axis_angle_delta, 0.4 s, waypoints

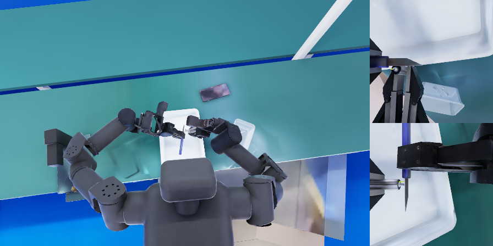R 347 -40 129, 10 56 -82, 98 -17 1, 13. L 323 15 145, -18 -72 -67, -10 -67 74, 15. Camera 23 1 1298, 30 -1 -95, -4 -100 -1

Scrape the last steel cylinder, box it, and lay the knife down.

right rotation: 0.71 -0.13 -0.70 0.1; gripper: 0.0
left position: 0.0 -0.4 -0.2; rotation: -0.31 0.18 0.93 0.3; gripper: 0.0
